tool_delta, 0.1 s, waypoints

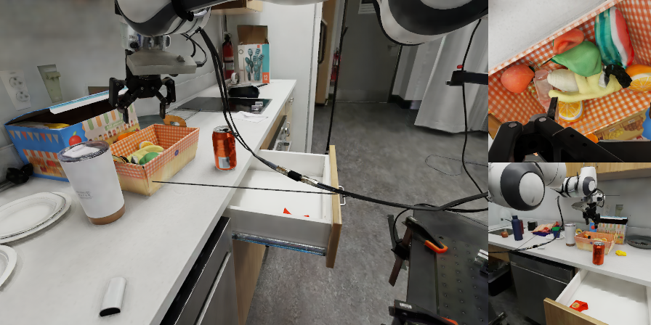R -258 185 599, -23 97 10, -74 -11 -66, 88. Camera 546, -2 46 89, 100 4 0

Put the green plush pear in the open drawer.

R504495506502501473500
